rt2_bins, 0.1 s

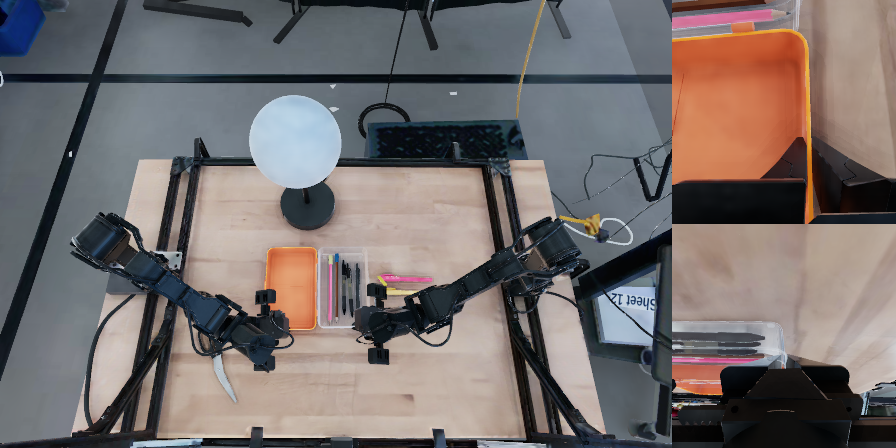R -113 -39 33, 2 67 -74, -100 0 -2, 4. L -120 134 21, 13 -58 -81, -99 -4 -13, 3. Camera -296 2 1033, 41 1 -91, 1 -100 -1

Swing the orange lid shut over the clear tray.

0 128 128 128 128 128 128 255 128 127 135 151 128 129 255
